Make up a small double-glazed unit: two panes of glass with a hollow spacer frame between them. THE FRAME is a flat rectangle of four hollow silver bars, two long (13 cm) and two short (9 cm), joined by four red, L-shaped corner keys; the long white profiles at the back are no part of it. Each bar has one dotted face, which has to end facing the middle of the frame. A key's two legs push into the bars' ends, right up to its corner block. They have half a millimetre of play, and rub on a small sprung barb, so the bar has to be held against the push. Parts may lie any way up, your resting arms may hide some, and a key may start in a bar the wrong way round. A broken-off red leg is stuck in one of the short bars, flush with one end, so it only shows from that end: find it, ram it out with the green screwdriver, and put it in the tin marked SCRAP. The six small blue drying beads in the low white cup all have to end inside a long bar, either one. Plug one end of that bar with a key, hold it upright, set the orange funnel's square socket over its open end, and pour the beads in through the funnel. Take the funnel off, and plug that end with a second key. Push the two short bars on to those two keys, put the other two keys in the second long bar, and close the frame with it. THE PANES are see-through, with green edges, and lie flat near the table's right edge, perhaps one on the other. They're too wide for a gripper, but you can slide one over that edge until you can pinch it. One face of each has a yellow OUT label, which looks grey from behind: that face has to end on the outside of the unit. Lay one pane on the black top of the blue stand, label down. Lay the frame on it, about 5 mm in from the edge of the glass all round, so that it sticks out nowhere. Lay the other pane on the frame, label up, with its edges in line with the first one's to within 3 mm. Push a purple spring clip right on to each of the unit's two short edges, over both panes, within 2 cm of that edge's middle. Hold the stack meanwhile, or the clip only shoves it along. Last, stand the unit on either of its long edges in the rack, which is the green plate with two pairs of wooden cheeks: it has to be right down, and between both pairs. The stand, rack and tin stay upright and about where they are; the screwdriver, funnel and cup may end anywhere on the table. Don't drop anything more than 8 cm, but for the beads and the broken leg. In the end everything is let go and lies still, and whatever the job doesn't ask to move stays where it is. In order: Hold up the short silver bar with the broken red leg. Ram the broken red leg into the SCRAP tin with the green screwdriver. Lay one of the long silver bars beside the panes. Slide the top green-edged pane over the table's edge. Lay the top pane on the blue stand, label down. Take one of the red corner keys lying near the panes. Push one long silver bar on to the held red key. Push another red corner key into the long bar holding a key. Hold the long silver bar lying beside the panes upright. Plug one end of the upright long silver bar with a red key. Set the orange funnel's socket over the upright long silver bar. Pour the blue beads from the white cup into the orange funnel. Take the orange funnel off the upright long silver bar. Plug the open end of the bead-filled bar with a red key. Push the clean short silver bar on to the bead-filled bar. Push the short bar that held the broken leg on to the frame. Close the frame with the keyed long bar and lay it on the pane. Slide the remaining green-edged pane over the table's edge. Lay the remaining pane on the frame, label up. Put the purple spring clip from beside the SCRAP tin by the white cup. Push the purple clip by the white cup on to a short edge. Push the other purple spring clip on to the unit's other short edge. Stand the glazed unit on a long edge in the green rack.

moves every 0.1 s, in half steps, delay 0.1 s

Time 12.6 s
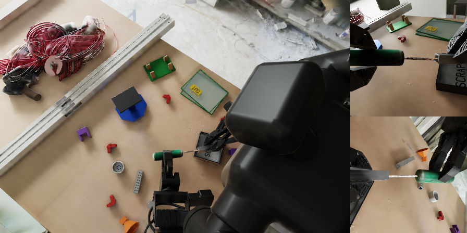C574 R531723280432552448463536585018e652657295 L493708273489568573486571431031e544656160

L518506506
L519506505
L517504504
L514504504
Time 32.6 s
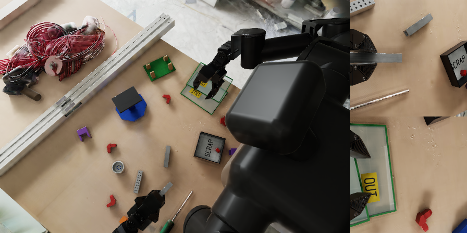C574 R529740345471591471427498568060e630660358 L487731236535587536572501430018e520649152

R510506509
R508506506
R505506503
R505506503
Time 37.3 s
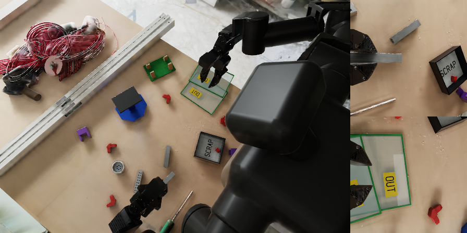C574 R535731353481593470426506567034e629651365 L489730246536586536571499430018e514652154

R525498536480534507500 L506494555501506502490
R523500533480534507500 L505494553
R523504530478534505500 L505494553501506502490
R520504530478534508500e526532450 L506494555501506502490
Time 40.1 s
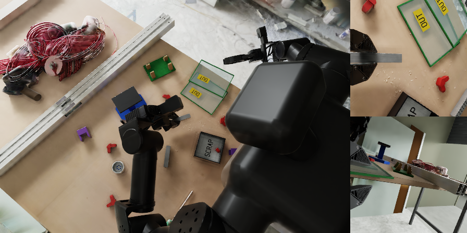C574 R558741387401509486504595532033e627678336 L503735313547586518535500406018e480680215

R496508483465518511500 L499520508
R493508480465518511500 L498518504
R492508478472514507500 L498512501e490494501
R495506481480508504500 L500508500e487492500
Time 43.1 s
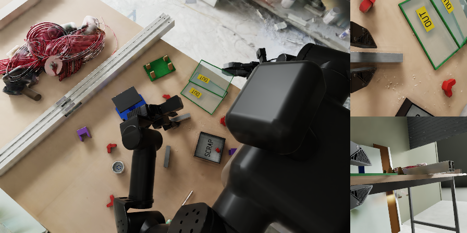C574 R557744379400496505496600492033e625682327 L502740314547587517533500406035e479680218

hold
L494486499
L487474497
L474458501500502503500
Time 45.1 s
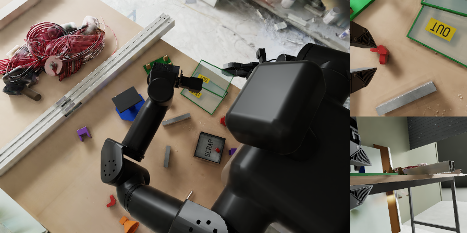C574 R556744379400496505496600492033e625682327 L490732337493600503485502401035e469661253

L492494515499508511500
L496496511501506507500
L499496511501506507500
L496498511499506508500
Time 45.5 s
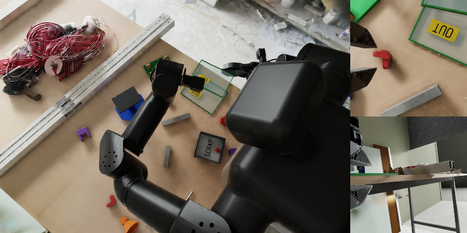C574 R556744379400496505496600492033e625682327 L489732340487599504481501402035e468657257

L497496513499506508500e499478521
L499498508e496480514
L497496505
L498496501
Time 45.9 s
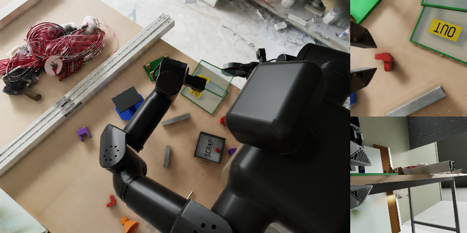C574 R556744379400496505496600492033e625682327 L488732341483598504478500403035e468655259

hold
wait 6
R488498502 L498510501
R478498505501500502500 L495520504
R464494509 L494534502
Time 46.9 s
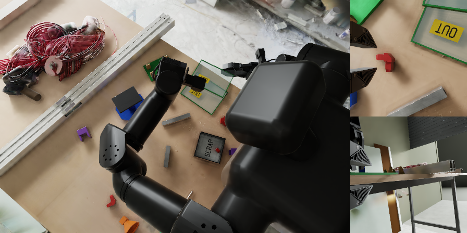C574 R555744379400496505496600492033e624682327 L488732342483598504478500403035e469655259

R455494509501502504500 L496542501500500497500
R458492506 L497538500
R468496506 L497530497
R481496505 L502518499
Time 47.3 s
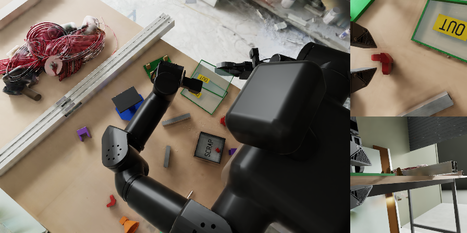C574 R548743380400494506494600493033e621684327 L486738342483599505478501402035e470657259

R490496503 L502512499
R497498503500500500467 L503506500500502500465
R500498503500500500467 L503504500500502500465
R500500503500500500476 L503502500500500500473
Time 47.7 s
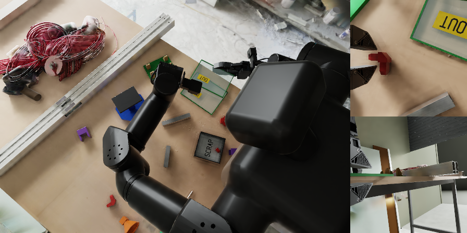C574 R545743380400494506494600493015e620684327 L486741342484599504478501403020e470657259

R501500502500500500494 L503502500500500500488
L503502500500500500488
L502502499500500500488
hold
R501484502 L500484500
R501466502 L500468500
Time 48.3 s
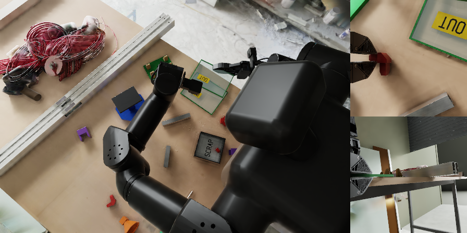C574 R545742380400494506493600493005e619684327 L486741342484599505478501403012e470657259

R504452502 L498454504
R504450502 L498454504
R501468502 L497472503
R501484502 L497488503
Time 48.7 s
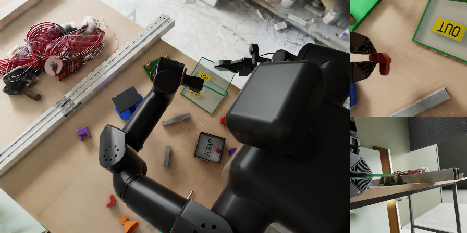C574 R545736380400495505495600493005e623684322 L487734342484599504478500403012e468655259

R500494500
R501494502
R500494503
R500494503
R501494502
R501494502
R500494503
R500494503
R500494503
R500494503
R501494502
R494486499503496500496 L496496485501506502490
R490480498504490499496 L492492468503512500490
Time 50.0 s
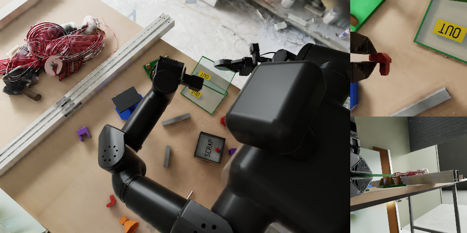C574 R545735380400495505494600493005e623684322 L486732342484599504478501403012e468655259

R485470494509484498496 L482488447504518502490
R481464493512480495496 L477484435505522503490
R480462491512478495496 L476482431505524503490
R480466491515478496496 L477482428505524503490
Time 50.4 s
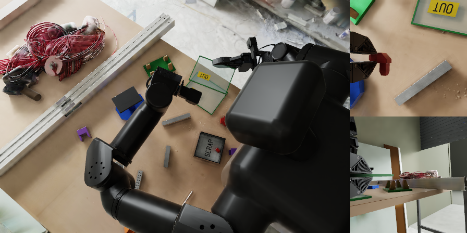C574 R543730379400497496497600497005e625683324 L485729333484598510466504406012e461653249

R478468490516478497496 L477482428504524505490
R477468488517478499496 L475482427504524505490
R484478490512486498496 L482486453504514505490
R482480491512488498496 L480488451502514506490
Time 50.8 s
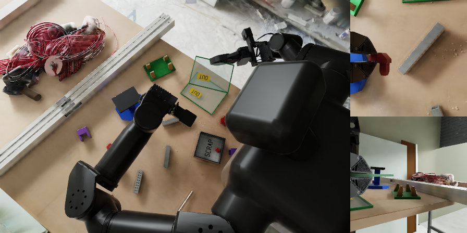C574 R539723377402501480499600508005e626680330 L480725319484597516449506414012e453648232

R478478487514484498496e511488519 L484484440503522503490
R476474486520482499496e510484525 L475482427501524504490
R484484490513488500496 L480486451501514504490
R486486486514488498496 L482488453501516504490
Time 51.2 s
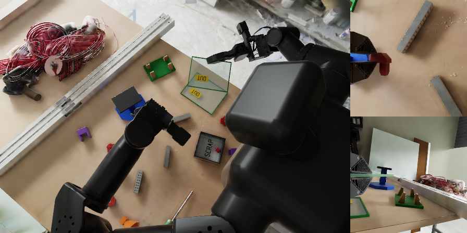C574 R535719376404504472499598517005e627678333 L478722309484597520438506422012e451643220

R480482485520486499496 L483484442501522504490
R476476484523486499496 L476482431501522507490
R472476479528484500496 L480484444501518507490
R470472476534482500496 L484488453498514504490
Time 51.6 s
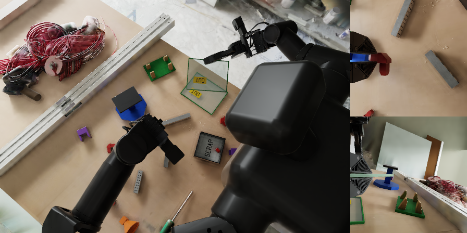C574 R531717373407509465498596529005e628677335 L475719298484596523428505431012e450638209

R467472473537484501496 L490494475500508503490
R467474473537486501496 L495498491
R469476472538488502496
R469476472540490501496
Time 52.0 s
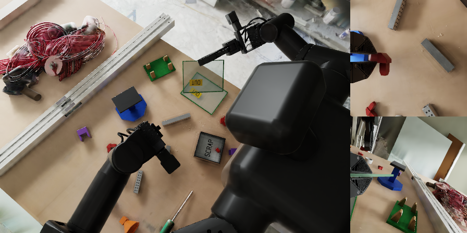C574 R524711368411520458493584554005e630676335 L473717292483596524423503436012e450635203

R469478469538492502496
R470478467539494504496
R470480467539496504496
R469480466538496505496
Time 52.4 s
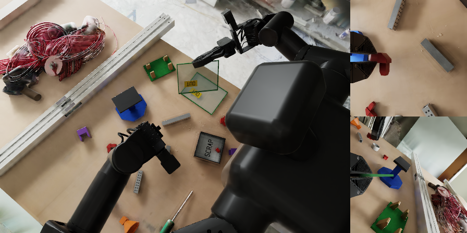C574 R519708364413530461491567573005e632676332 L473717292483596524423503436012e450635203

R471482465538496505496
R471482465538498505496
R471482465538500505496e510502465
R471484465538500505496
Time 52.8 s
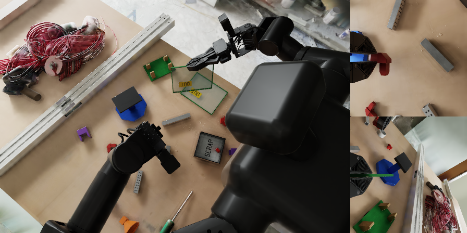C574 R512705359412539472489540591005e635675327 L473717292483596524423503436012e450635203

R469484463536500506496
R469484463536500506496
R469486463538500508496
R468486462538500508496
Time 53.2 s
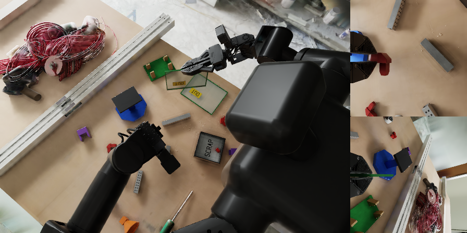C574 R507703354411543483489517598005e637675322 L473717292483596524423503436012e450635203

R470488460536500506496
R467488460536500506496
R467488460538500508496
R467488460538498508496
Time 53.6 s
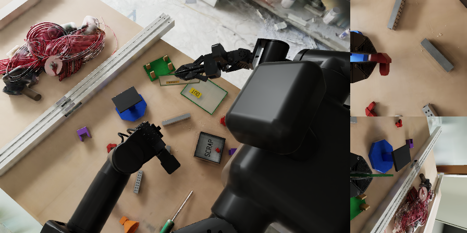C574 R500701349409542499491484598005e639673321 L473717292483596524423503436012e450635203

R467490460536498509496
R465490461536498509496
R464492460536496509496
R462494461538496508496
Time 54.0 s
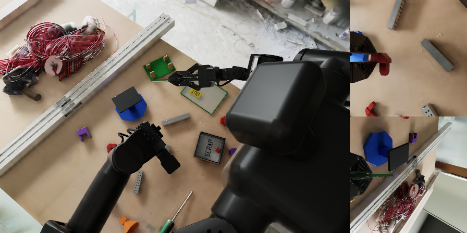C574 R494700343407536510493458590005e638674323 L473717292483596524423503436012e450635203

R462494464538496508496
R461494465536496509496
R459496466537494511496
R458498465537492511496
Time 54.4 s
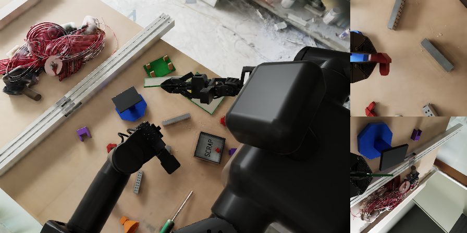C574 R487699338406529516494437577005e634676326 L473717292483596524423503436012e450635203

R458498465536490509496
R458498465536490509496
R455498465537488511496e461522504
R453500466536486512496e460520505
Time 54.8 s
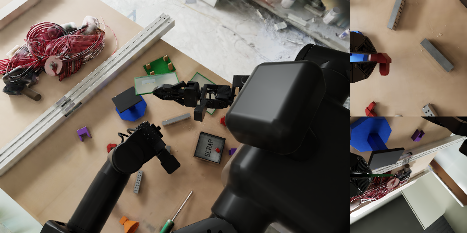C574 R479700331403518516494416554005e627680329 L473717292483596524423503436012e450635203

R452502467535486510496
R453502469535484510496
R449502464535480510496
R449506467535480510496
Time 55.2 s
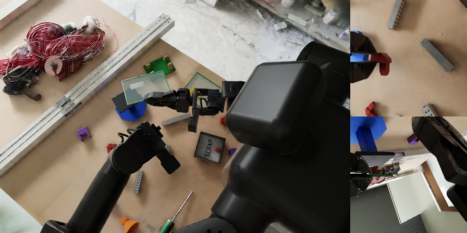C574 R470702324401509508494405531005e618684331 L473717292483596524423503436012e450635203

R446510464532478510496
R445514462529476510496
R464506478518484506496
R470508486514488504496
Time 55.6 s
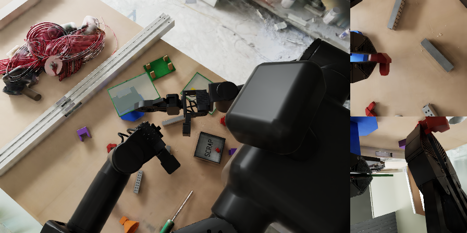C574 R460706317400503494496401511005e608685336 L473717292483596524423503436012e450635203

R472512479515486506496
R472514479514488507496
R481512490507494505496
R489514493504496502496
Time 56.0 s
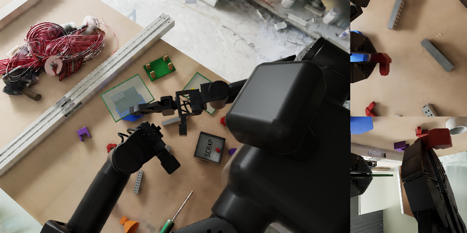C574 R456710314401502487498400502005e602685339 L473717292483596524423503436012e450635203

R495512494
R495508494
R495506494
R496502495501498504496
